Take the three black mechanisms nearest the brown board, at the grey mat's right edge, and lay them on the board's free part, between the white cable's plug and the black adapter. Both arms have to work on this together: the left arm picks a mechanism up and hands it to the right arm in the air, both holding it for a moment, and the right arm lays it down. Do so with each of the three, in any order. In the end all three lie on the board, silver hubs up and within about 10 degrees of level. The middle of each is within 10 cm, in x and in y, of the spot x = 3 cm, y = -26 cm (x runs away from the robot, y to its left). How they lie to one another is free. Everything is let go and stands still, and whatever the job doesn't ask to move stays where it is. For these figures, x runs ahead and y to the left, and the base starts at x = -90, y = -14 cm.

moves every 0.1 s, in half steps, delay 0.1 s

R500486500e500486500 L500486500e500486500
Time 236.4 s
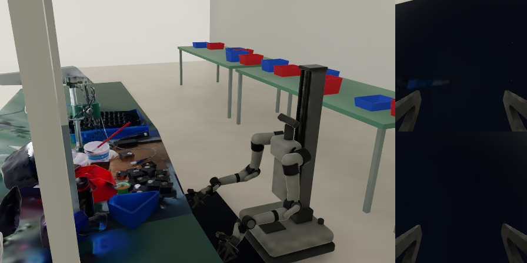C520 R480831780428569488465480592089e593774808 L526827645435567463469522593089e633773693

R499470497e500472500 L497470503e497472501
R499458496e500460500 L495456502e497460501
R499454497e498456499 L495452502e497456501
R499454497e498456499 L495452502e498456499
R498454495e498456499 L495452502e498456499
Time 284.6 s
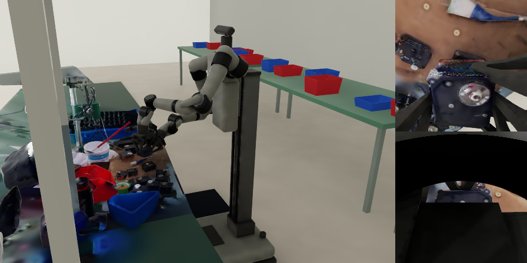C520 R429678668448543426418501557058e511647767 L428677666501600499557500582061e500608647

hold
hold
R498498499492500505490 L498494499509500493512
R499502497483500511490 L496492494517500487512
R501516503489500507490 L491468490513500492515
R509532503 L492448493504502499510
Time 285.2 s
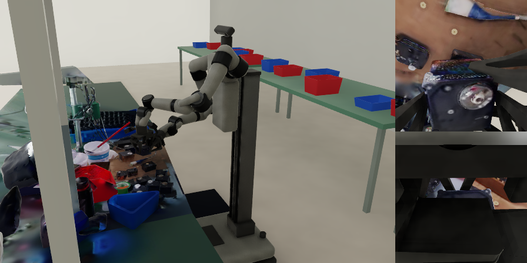C520 R429678667446535423418500558058e512647768 L428676665505600505556493582074e499605646

R500516506 L501448485
R493510514 L512458472501504498500
R489506526500504500490 L527484461499514497500
R490506533501508498490 L534498465500528500500
R490502545501514496490 L541510470500536500500
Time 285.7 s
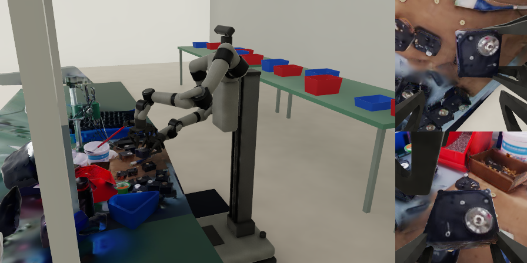C520 R427682671445535424419500559058e513647769 L428666659503600505563494577080e502598639

R485496554501520496490 L545520470501536498500
R482498562501522496490 L546522468500536500500
R486502563502524494490 L546520468500536500500e551474459
R488502564504524495490 L546518468498536499500e549470465
R486498561501524496490 L543514464497536501500
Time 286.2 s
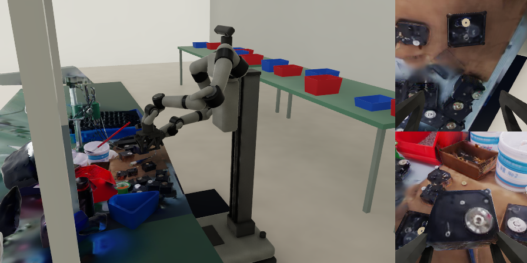C520 R423682683435538434429500570058e518647771 L437670653503600504583495555080e513595630

R486498563501524496490 L535510464498538506500
R486500563502524494490 L539514463497536503500
R487504553501520496490 L545520465497536501500
R488508545501518496490e531502479 L542518466497538501500
R494518530501512498490e529502472 L536526471497530501500
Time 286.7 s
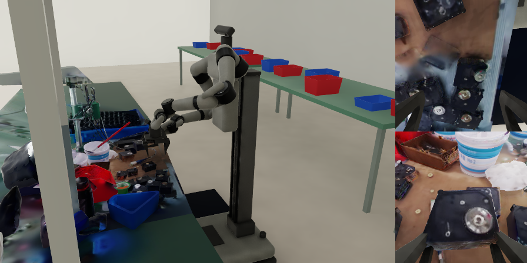C520 R419683698425542449443499582058e524648772 L446673645501600501597499525080e525590623

R498524516498508499490 L528534481498520499500
R502520507 L518528492501512498500
R503518503 L510526497
R500512500 L503522497
R499514502 L504524499
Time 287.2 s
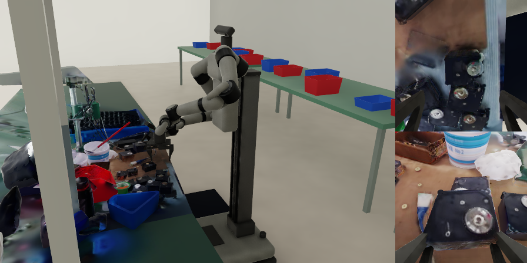C520 R418688703422543454449500586058e527648768 L452680640501600499600499509080e530589621

R499510502e511500483 L502520505
R498506499e511500481 L501516504
R501508498 L501516503
R502512501 L501516503
R501510503 L501516503
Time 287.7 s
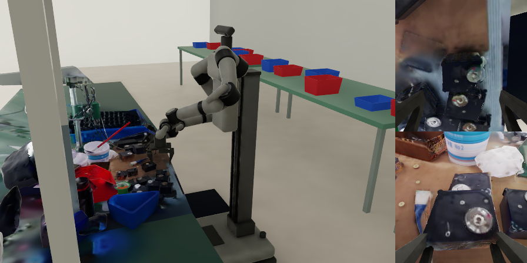C520 R418690703422542454449500586058e528648766 L452684640501600499600499509080e529591622

R501504503 L501510503
L501504503
hold
hold
hold
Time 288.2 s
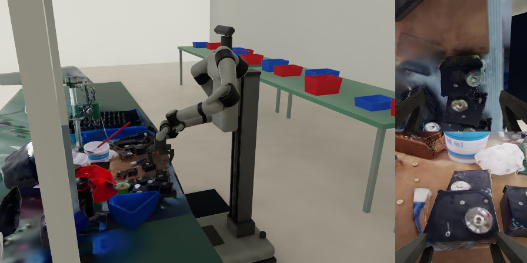C520 R418691703422543454449500586058e528648766 L452686640501600500600499509080e529592622

hold
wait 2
R504512499 L502512501500502500500
R509524499 L502524501500504500500
R509526499 L504530501
R504514501 L501528503
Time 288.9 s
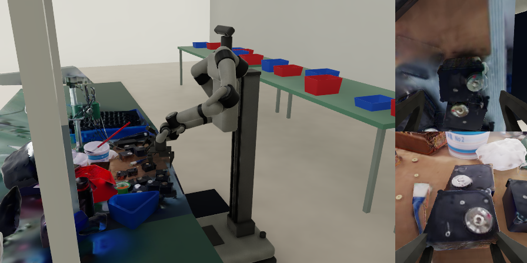C520 R419694703422542454449501586058e529648766 L452688640501600500600499507080e528594623

R497502501 L499518504
R497500501 L499514504
L497510501
R498498499 L498512499
R498500499 L498512499
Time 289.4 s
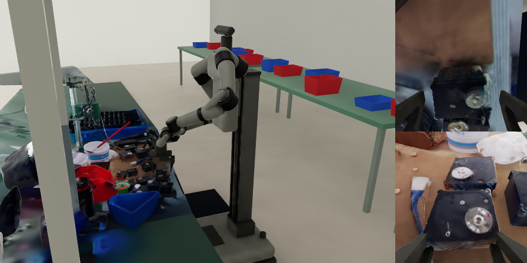C520 R420697703422543454449501586058e529648765 L453695641501600500600499506080e527597624

Re504498489 L498508499
Re504498489 L494502500499500502478
R498496499 L490496498499500502478
R499496497500500500516 L492494499500500500460
R498494499500500500516 L496496499500500500460
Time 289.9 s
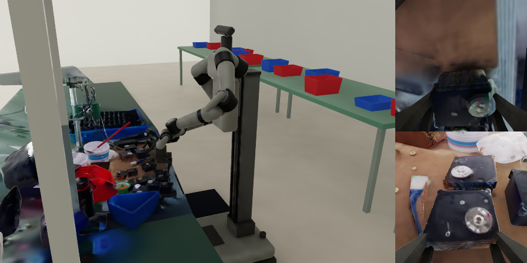C520 R420698703422543454449500586058e529649764 L452697641501600500600499506057e527599625

R498496499500500500514 L499496497500500500460
L499496497500500500460
L499496497500500500460
L499496497
L499496497
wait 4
R516488508500500500505 L500470500
R530478517500500500505 L500442500
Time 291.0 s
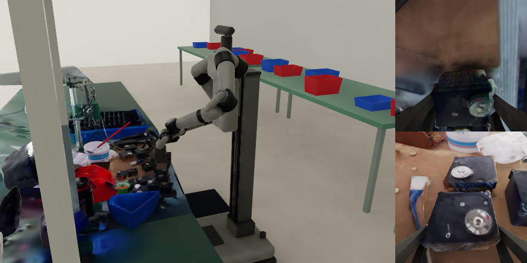C520 R420697703422542454449501586073e530648764 L451696641500600500600500506053e527598624

R537470522 L497424501
R539470521 L496426499498496499490
R532452512501498498514 L492448510498484499490
R526440503501496498514 L485468522501476498490
R523452485500490500508e497490537 L478482537503470499490
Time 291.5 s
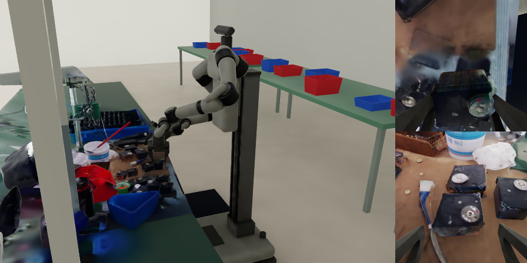C520 R426686707422542454449500586085e537647770 L449682640500600498599501513053e527592622

R524468470500484500500e484492539 L470486549503466499490
R523488459503478497500 L464488551502466501490
R518482451500476500500 L464488551502466501490
R516484444497474501500 L467490545503464499490
R519490447500474500500 L469492544503464499490
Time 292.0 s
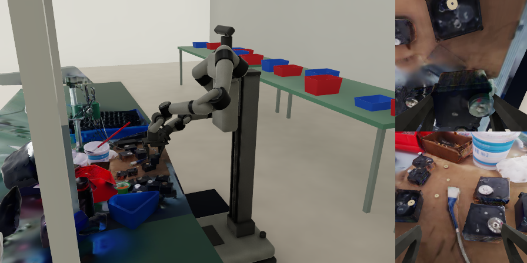C520 R431680698430542442436500577089e534646776 L441679650500600498591501542053e518598628

R519492447503474499500e453496523 L467490545503464499490
R520494450503474499500e451494523 L468490546503466499490
R510496472502484501500 L480494533503480499490
R509500476500488500500 L483494530502482501490
R512502468501486498500 L483494524500476500490
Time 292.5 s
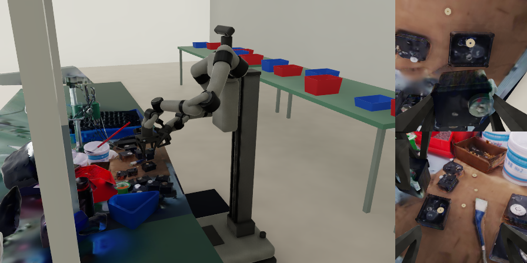C520 R434678687442542431423499564089e525646779 L434677659500600500577500564053e508603636

R510500465501486498500 L483496524501476498490
R502494482500492500500 L485494522502488501490
R501500485 L488494515499490502490
R499502485 L490496511497486501490
R498500482 L490498511498486499490
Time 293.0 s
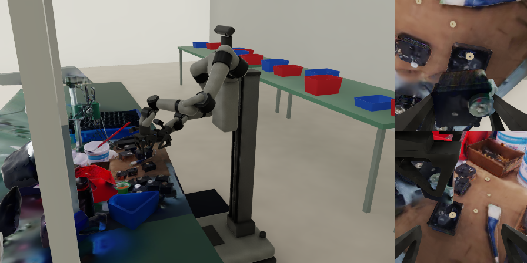C520 R436678681447542426419500558089e522646778 L431677663501600500566499575053e503605641

R495500485e481498495 L490494516500488500490
R497500486e480498497 L490494511499488502490
R496500488 L490494509499488502490
R498500489 L495498509498492499490
R500502494 L498498506
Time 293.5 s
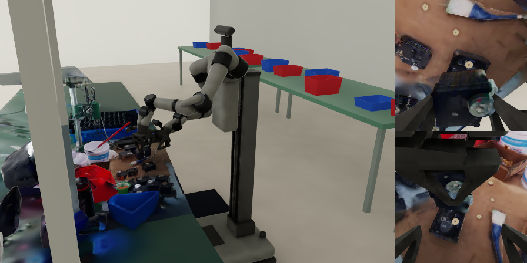C520 R435678678448542426418500558089e519646776 L428676666501600501558499581053e500607645

hold
hold
hold
hold
hold
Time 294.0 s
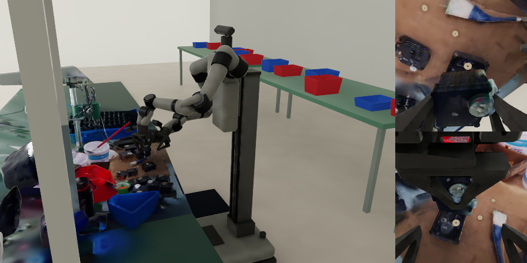C520 R435678677447542426418500558089e518646776 L428677666501600501557499582053e500607646

hold
hold
R495500485500498500494
R491498473500498500494
R488494470
R489490483
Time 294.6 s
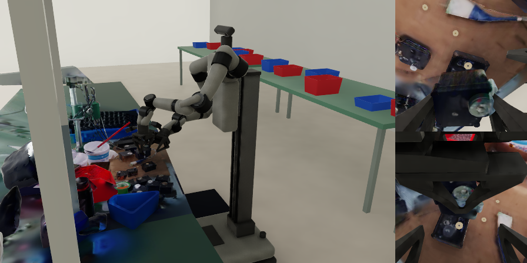C520 R434679674449543426418501557083e517646774 L428677666501600500557499582053e500607646

R490496488502500501492
R492498487502500501492
R491494484
R492494487
R491496488
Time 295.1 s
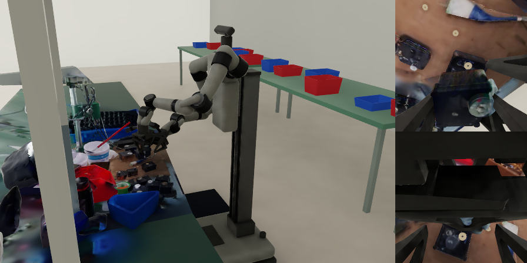C520 R433678670449543425418501557075e514647770 L428677666501600500557499582053e500607646

R492496487
R493494491
R495494496499500502460
R496496501501500503460
R497498501501500503460
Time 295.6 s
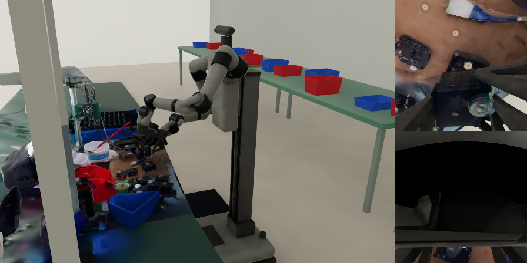C520 R432678668449543426418501557056e513647768 L428677666501600500557500582053e500607646

R500496500499500502460
R501496498500500500460
R500498500500500500460
R500496500
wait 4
L500498500502500501514
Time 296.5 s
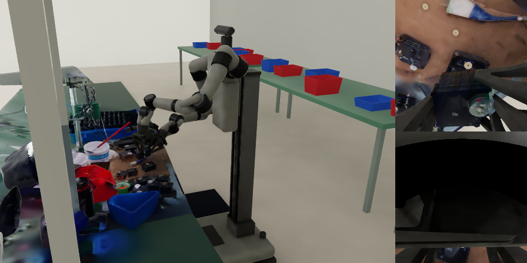C520 R431678668448543426418501557050e513647768 L428677666501600500557500582053e500607646

L500498500502500501508
L500500500500500500507
hold
hold
hold
R501500498492500505490 L499496496508500495512
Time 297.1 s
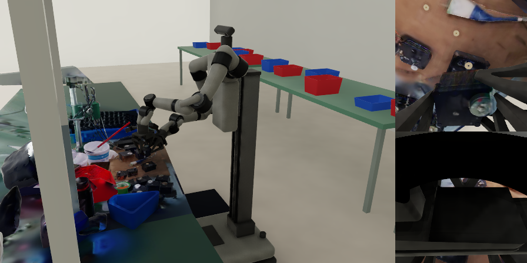C520 R431678668448543426418500557050e513647768 L428676666501600500557500582060e499607646

R501502498485500512490 L498494495517500489512
R502518501491500507490 L496470492514498490516
R501524503 L495448492504498495510
R491516518 L497456490501498498507
R485508531497502501490 L503474492
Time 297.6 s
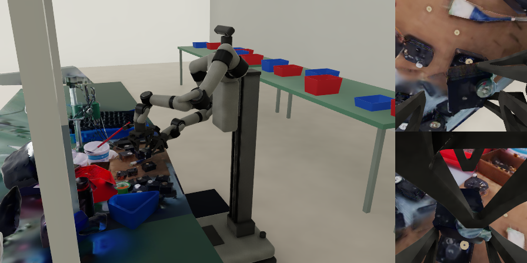C520 R432681668447535423418500557050e515647769 L426671664504600506557493582079e498602645

R485506554501510498490 L512488491
R493504567501514496490 L512490491
R494498564501514498490 L508488495
R494504570503514497490 L508488496
R495502573503516497490 L511490493
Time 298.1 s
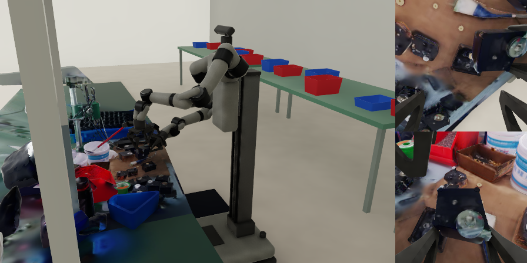C520 R428682681440536428423501564050e520647773 L426668662504600506557493582080e498599643

R493498578503518497490 L512490491501500498500
R498500546503512497490 L510494495
R498500546503512499490 L510494495
R492498563503514499490 L511492493500498500500
R490498579503518497490 L512492490
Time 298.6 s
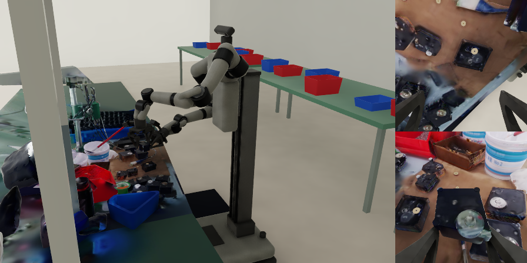C520 R427682694434538435430501572050e525646778 L427666660504600506558493582080e500598641

R498500546501510496490 L509494493e503482491
R500498542501510498490 L510496489498498499509e504480489
R495496562501516498490 L509490480496500501509
R491496578503518497490e519488528 L511492476497500501506
R499500544501510496490e506490524 L510496489
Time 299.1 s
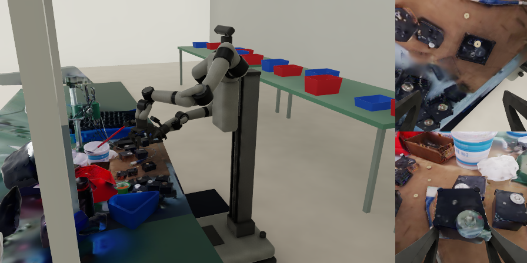C520 R425682711426541446441501581050e532645782 L430665656503600504557495582088e502596638

R497506537503508499490 L510496489497500501500
R496510541503510499490 L512496485
R494512545503512499490 L515496482497498501500
R497504525500506500490 L511498487
R500510513 L510498491
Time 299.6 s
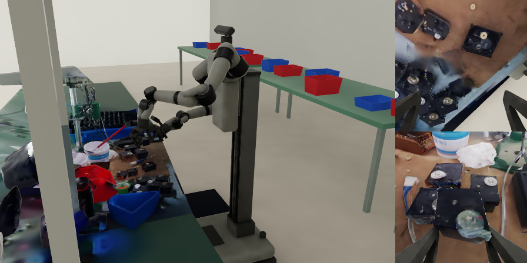C520 R424685721423543453447500585050e534643785 L432664653501600502558498582089e505595635

R498516506 L508496490500498500500
R500522506 L509496488
R497514503 L509498493498498499500
R495508502 L509498493
R497510501 L508498495500500500500
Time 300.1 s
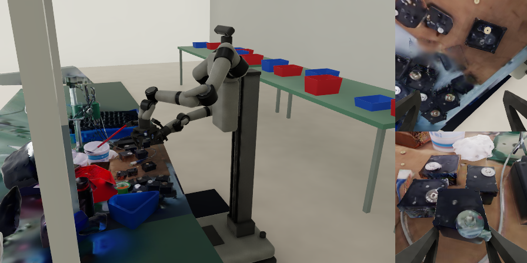C520 R425690723423544454449500586050e535643784 L433664651501600501557499582089e506595634

R496508501 L509498493e505486491
R494506500 L507498492498498499500e503484492
R494500498 L500494494
R494494498 L500496494
R494490498 L503500497
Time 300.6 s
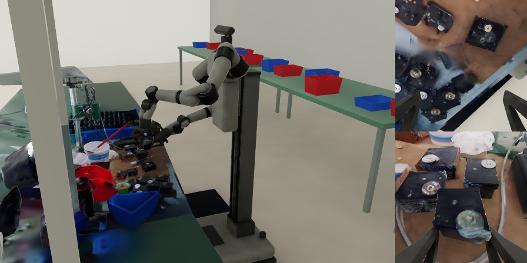C520 R425693723423544454449500586050e534644784 L434663650500600500557500582089e507593633

R494492498 L503500497
R494492498 L503500497
R494492498 L503500497
R496494499
R497496501
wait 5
R501506503
R503514503500502500490
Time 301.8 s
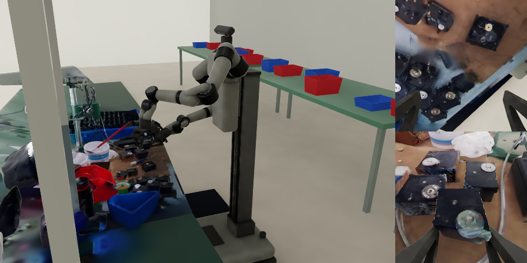C520 R424692723423543453449500586050e534644784 L434664650500600500557500582089e507593633

R503518503
R503512503
R501508504
R499510504
R499510502
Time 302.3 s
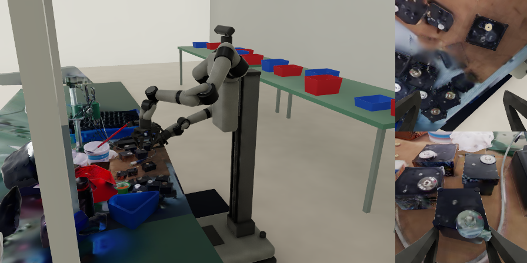C520 R425696724422543454449500586050e534644783 L434664650500600500557500582089e507593633

R500508500
R500502500500500500516
R500500500500500500516
R500498500500500500514
hold
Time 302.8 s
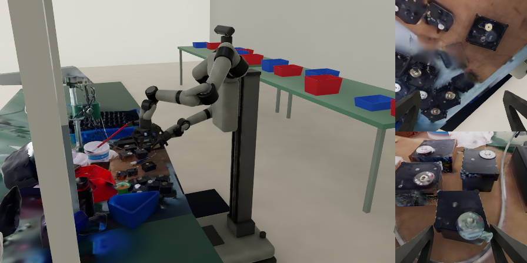C520 R425697724422543454449500586063e534644783 L434664650500600500557500582089e507593633

hold
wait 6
R516488510
R532478518
R539464521500500500510
R539462523499502496509
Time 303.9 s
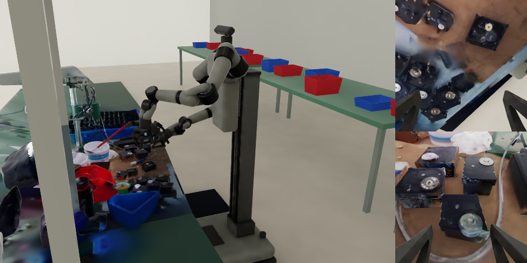C520 R428693725422542454449499586066e537643785 L434664650500600500557500582089e507593633

R530442517499500497522
R524428515500500500518e515472546
R516456510501502498510e504480536
R509490505
R504508506
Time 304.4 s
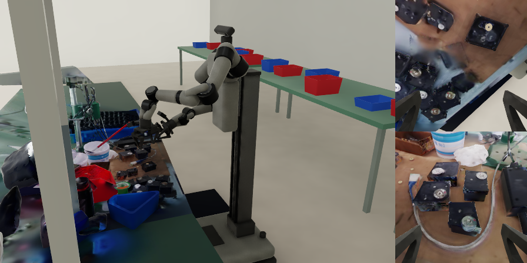C520 R433680728422541453448500586089e542638792 L434664650500600500557500582089e507593633

R504504506
R504504506
R503502503
hold
hold
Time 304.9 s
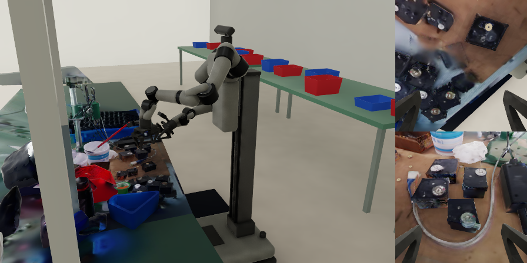C520 R433681728422543454449500586089e542638792 L434664650500600500557500582089e507593633

hold
hold
hold
hold
hold
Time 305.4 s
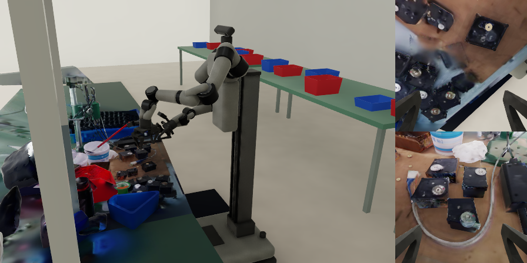C520 R433681728422543454449500586089e542638792 L434664650500600500557500582089e507593633

hold
hold
hold
hold
hold
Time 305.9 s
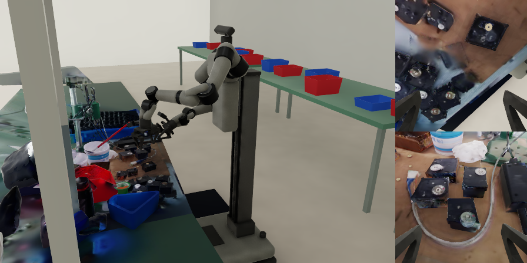C520 R433681728422543454449500586089e542638792 L434664650500600500557500582089e507593633

hold
hold
hold
hold
hold
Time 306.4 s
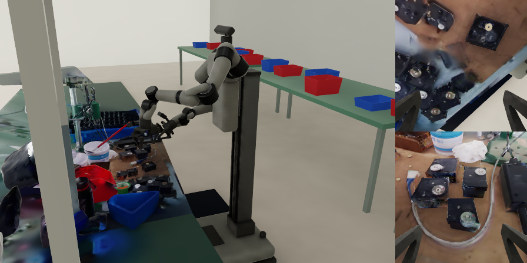C520 R433681728422543454449500586089e542638792 L434664650500600500557500582089e507593633

done
